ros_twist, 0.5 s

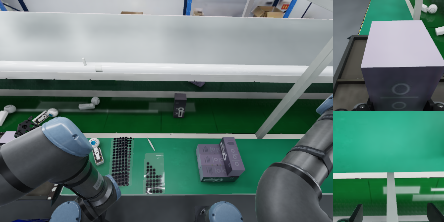R 266 -739 386, 42 0 -91, 0 100 0, 88. L 321 638 194, 1 81 -58, 100 -1 0, 63. Camera -96 -56 932, 67 -3 -75, -1 -100 2

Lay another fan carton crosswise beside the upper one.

right_twist: {linear: {x: 0.000, y: 0.000, z: 0.000}, angular: {x: 0.00, y: 0.00, z: 0.00}}
right_gripper: {position: 0.088}
left_twist: {linear: {x: 0.119, y: -0.094, z: -0.001}, angular: {x: -0.03, y: 0.38, z: -0.54}}
left_gripper: {position: 0.024}
